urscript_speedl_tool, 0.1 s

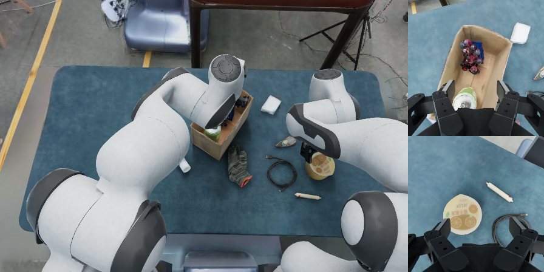R 408 971 371, 21 91 -35, -86 0 -50, 85. L 87 877 520, 9 95 30, 96 0 -27, 62. Camera 1126, 1 91 41, 100 -2 0

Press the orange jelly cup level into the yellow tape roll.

speedl(in_tool([0.000, 0.000, 0.000, 0.00, 0.00, 0.00]), a=5) # right
rq_move(0) # right
speedl(in_tool([-0.045, -0.005, -0.038, 0.00, -0.11, 0.01]), a=5) # left
rq_move(69) # left
